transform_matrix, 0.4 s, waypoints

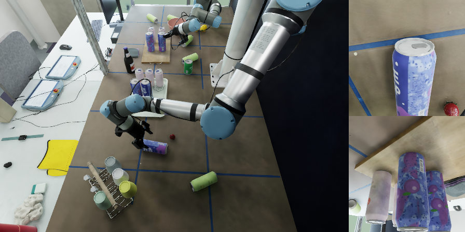R 487 -251 199, 67 -52 -53, 61 79 0, 88. L 537 663 107, -52 9 -85, -16 -99 0, 88. Camera 379 1110 1009, 2 -57 -82, -100 -3 -1
right matrix: -0.423 0.609 0.671 0.487 0.323 0.793 -0.516 -0.251 -0.847 -0.002 -0.532 0.199; gripper: 0.088
left matrix: 0.836 -0.164 -0.524 0.537 -0.140 -0.986 0.086 0.663 -0.531 0.002 -0.847 0.107; gripper: 0.088

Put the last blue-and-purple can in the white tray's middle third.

right matrix: -0.423 0.609 0.671 0.487 0.323 0.793 -0.516 -0.252 -0.847 -0.001 -0.532 0.200
left matrix: 0.834 -0.165 -0.526 0.530 -0.141 -0.986 0.085 0.663 -0.533 0.003 -0.846 0.033
